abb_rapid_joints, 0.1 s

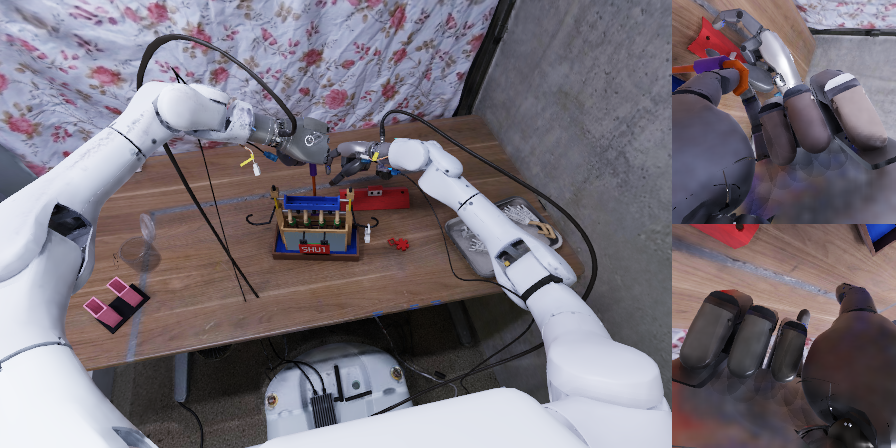R joints -14 -34 -39 -76 -14 -1 37, 685 -70 161, -9 55 -83, -99 3 13, 36, tips -47 -133 237, -47 -180 242, -20 -140 138, -1 -141 133, 16 -150 128. L joints -32 39 81 -80 81 -52 25, 618 -13 303, 69 -10 -72, 1 -99 14, 0, tips -73 159 205, -77 170 213, -43 153 124, -25 150 119, -9 162 112. Camera 41 38 878, 56 -10 -83, -18 -98 0
T_ROB_R: MoveAbsJ [-14.4,-34.4,-39.1,-76.1,-14.0,-0.8,36.6], vmax, fine, tool0;
T_ROB_R: g_MoveTo 35.5;
T_ROB_R: Set_thumb [-47.0,-133.0,237.2];
T_ROB_R: Set_index [-47.2,-180.2,241.7];
T_ROB_R: Set_middle [-19.6,-139.8,138.1];
T_ROB_R: Set_ring [-0.9,-141.5,132.6];
T_ROB_R: Set_little [15.9,-149.6,128.3];
T_ROB_L: MoveAbsJ [-32.2,38.6,80.6,-80.5,81.2,-51.6,25.2], vmax, fine, tool0;
T_ROB_L: g_MoveTo 0.0;
T_ROB_L: Set_thumb [-73.4,159.4,205.2];
T_ROB_L: Set_index [-77.3,169.9,213.0];
T_ROB_L: Set_middle [-43.0,152.8,124.5];
T_ROB_L: Set_ring [-25.1,150.2,118.7];
T_ROB_L: Set_little [-8.7,161.9,111.6];

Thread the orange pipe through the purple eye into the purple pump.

T_ROB_R: g_MoveTo 35.1;
T_ROB_R: Set_thumb [-47.3,-132.7,237.3];
T_ROB_R: Set_index [-47.5,-180.8,241.9];
T_ROB_R: Set_middle [-19.6,-139.9,138.0];
T_ROB_R: Set_ring [-0.8,-141.4,132.8];
T_ROB_L: MoveAbsJ [-32.0,38.8,80.7,-80.8,81.2,-51.5,24.9], vmax, fine, tool0;
T_ROB_L: Set_index [-77.2,169.8,212.9];
